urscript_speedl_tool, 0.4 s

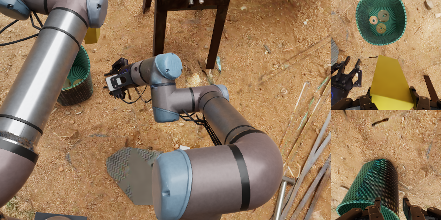R -120 1027 392, -65 75 12, -5 11 -99, 39. L -167 803 526, 26 96 7, -19 -2 98, 60. Camera 1307, 8 96 27, 100 -8 0

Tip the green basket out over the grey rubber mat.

speedl(in_tool([-0.185, 0.040, 0.173, -0.16, -0.27, -0.04]), a=5) # right
rq_move(140) # right
speedl(in_tool([0.000, 0.000, 0.000, 0.00, 0.00, 0.00]), a=5) # left
rq_move(197) # left
